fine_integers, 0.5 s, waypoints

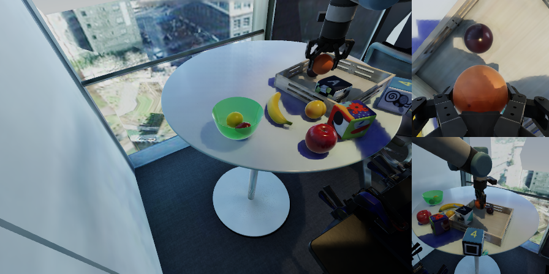R 602 -118 89, 0 0 -100, -61 -79 0, 63. Camera 150 525 463, 66 -24 -72, -42 -90 -9
60205,-11824,8899,-29718,10188,-49,6276

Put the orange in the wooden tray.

60145,-11809,6943,-29724,10180,-36,2291
